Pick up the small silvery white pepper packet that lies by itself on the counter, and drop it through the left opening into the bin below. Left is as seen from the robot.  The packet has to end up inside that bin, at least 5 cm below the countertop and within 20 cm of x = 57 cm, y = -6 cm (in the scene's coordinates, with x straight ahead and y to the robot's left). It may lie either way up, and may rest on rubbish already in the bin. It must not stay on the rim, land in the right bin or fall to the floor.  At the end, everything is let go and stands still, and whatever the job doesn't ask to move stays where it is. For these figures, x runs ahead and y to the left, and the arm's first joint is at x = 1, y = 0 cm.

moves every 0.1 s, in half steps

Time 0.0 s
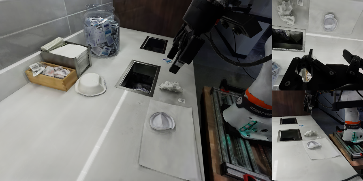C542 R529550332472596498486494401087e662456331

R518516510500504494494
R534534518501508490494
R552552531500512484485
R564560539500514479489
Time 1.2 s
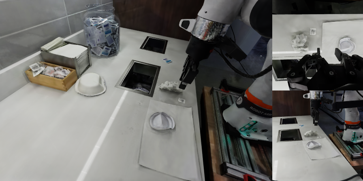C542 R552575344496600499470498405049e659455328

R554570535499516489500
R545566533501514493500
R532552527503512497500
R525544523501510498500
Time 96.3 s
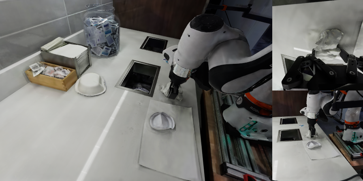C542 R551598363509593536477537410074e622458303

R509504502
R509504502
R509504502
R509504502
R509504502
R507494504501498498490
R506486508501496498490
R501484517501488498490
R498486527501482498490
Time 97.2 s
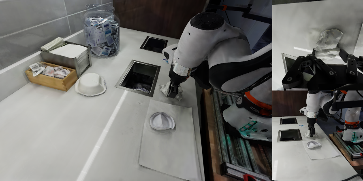C542 R550597364508593536478537410071e622458303

R497492531501478498490
R501500530501478498460
R506510521500484497460
R511518515498488496460
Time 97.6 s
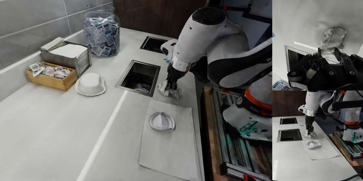C542 R547594368503592539486539409042e622458303

R518524507497492495460
R523526501497494495460
R527526496495496493463e490496512
R529528493492496494466
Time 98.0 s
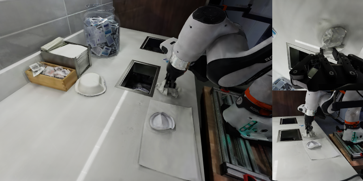C542 R545594370502592540487540409033e622458302

R531528492492498494540
R531528492492498494540
R531528492492498494540
R528526492494498495540
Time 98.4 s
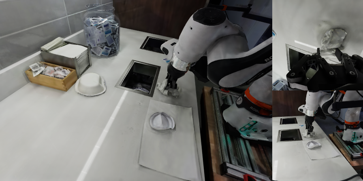C542 R547595370502592539488539409054e621458303

R519520493494498495538
R515516494495498496529
R511512496497498497521
R504506498498498499512
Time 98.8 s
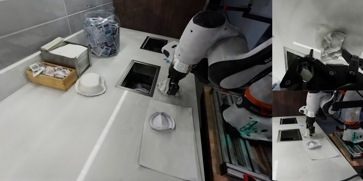C542 R549597369504593538488538408084e621457304

hold
hold
hold
hold
hold
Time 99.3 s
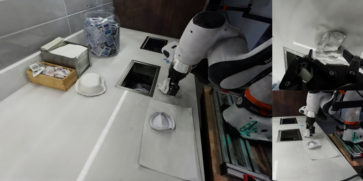C542 R549597369504593538488538408088e621457304

hold
hold
hold
R501490496
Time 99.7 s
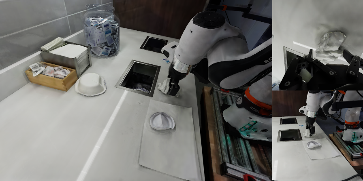C542 R549597369504593538489538408088e621457304

R501478490
R500452479
R500428472
R498400475488500498500
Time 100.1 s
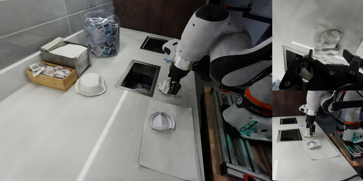C542 R549593366503594535489535407088e626457304

R492378478476500501500
R478374489463500503500
R467384496455500504500
R460410501451500503500
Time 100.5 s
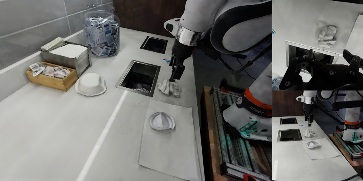C542 R546578366501597523488523403088e638457304

R457432498448500503500
R468460491460500501500
R480480486471498497500
R490494481483498496500
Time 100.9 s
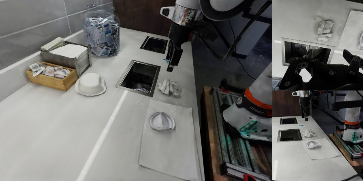C542 R541571368497600504488504401088e636454311

R496496481488500495500
R500492482491500495500
R500490484493500496500
R500488484493500496500
R500488484493500496500
R500488484493500496500
R502488486493500496500
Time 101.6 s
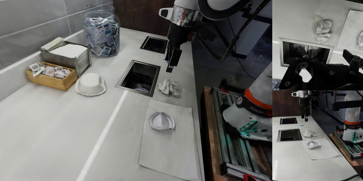C542 R540571368498600502488502401088e635453312

R502490486493500496500
R500490487
R502492488
R502494488
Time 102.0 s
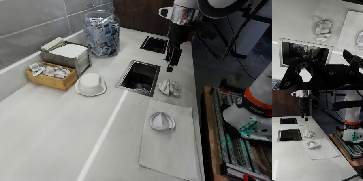C542 R540571367498600502488501401088e635453312

R501494490
R501494490
R501494490
R501494490
R501494490
R499494492
R500496494
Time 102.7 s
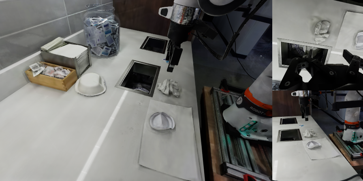C542 R540570366499600500488500401088e635453313

hold
hold
hold
hold
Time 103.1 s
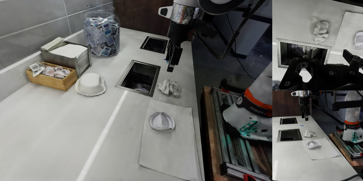C542 R540570366499600499489499401088e635453313

hold
hold
hold
hold
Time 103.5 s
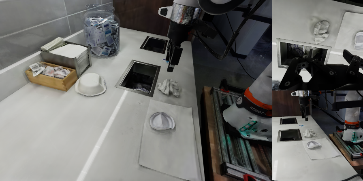C542 R540570366499600499489499401088e635453313

hold
hold
hold
hold
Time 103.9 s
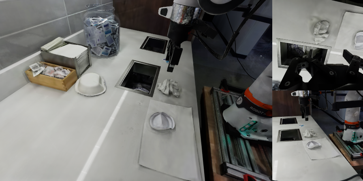C542 R540570366499600499489499401088e635453313

hold
hold
hold
hold
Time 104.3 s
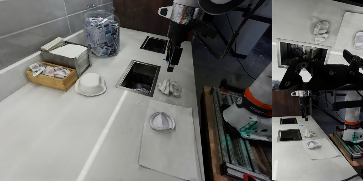C542 R540570366499600499489499401088e635453313

done
